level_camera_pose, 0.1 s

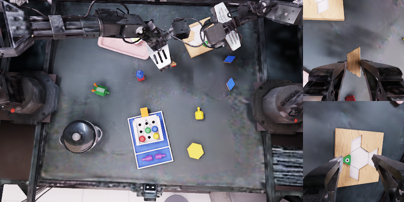R 201 629 334, -48 87 9, -45 -33 83, 49. L 55 636 243, 45 89 -10, 30 -26 -92, 25. Camera 708, 0 99 15, 100 0 0
R550657334452587509455467583049 L514659311545589490530474408025

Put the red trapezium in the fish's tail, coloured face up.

R547656330449583522451451572050 L512657313547585475530458414014
